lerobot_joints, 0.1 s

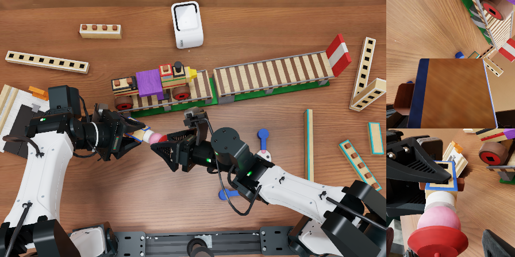R joints 47 84 29 37 -22 44, 229 91 175, 33 91 -26, 53 -41 -74, 69. L joints 9 79 51 -54 51 -46, 255 151 168, 20 -77 -61, 68 -34 65, 42. Camera 22 33 910, 31 -2 -95, -3 -100 1
{"right_j1.pos": 47.4, "right_j2.pos": 84.3, "right_j3.pos": 28.9, "right_j4.pos": 36.7, "right_j5.pos": -22.3, "right_j6.pos": 43.7, "right_grip.pos": 67, "left_j1.pos": 9.2, "left_j2.pos": 79.0, "left_j3.pos": 50.5, "left_j4.pos": -53.5, "left_j5.pos": 51.2, "left_j6.pos": -46.3, "left_grip.pos": 41}

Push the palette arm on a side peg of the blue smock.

{"right_j1.pos": 45.7, "right_j2.pos": 79.0, "right_j3.pos": 26.7, "right_j4.pos": 33.1, "right_j5.pos": -23.9, "right_j6.pos": 43.1, "right_grip.pos": 67, "left_j1.pos": 9.2, "left_j2.pos": 79.0, "left_j3.pos": 50.5, "left_j4.pos": -53.5, "left_j5.pos": 51.2, "left_j6.pos": -46.3, "left_grip.pos": 0}
